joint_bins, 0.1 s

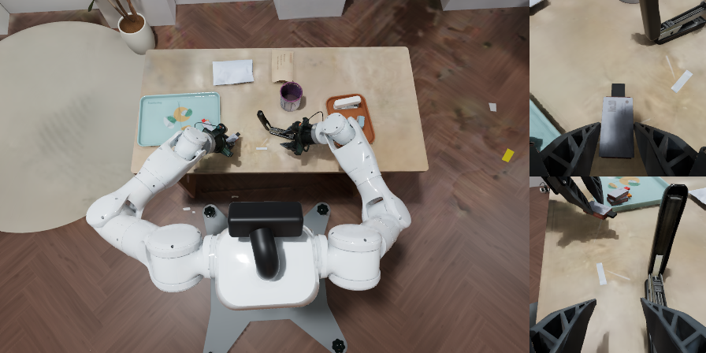R joints -62 -53 56 -85 7 25 61, 459 -77 75, 19 70 -69, 97 -25 1, 42. L joints 53 -35 -31 -98 -51 42 -10, 464 142 54, 41 -43 -80, -71 -70 1, 30. Camera -39 -3 1189, 30 0 -95, -1 -100 -1

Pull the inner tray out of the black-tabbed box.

123 124 124 123 124 128 122 103 114 123 143 140 150 108 92 65
